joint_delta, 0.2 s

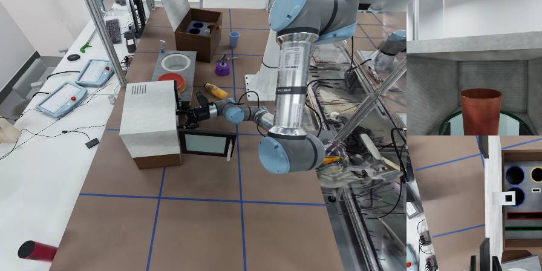R joints 85 -38 86 -132 134 109, 708 -464 485, 0 0 -100, -97 24 0, 24. L joints -23 -91 -105 -89 -17 -116, 547 476 207, 92 39 0, 39 -92 0, 87. Camera 380 1125 1014, 2 -57 -82, -100 -4 0

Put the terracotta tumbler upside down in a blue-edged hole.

R501500500501500500499 L497499505487499510501
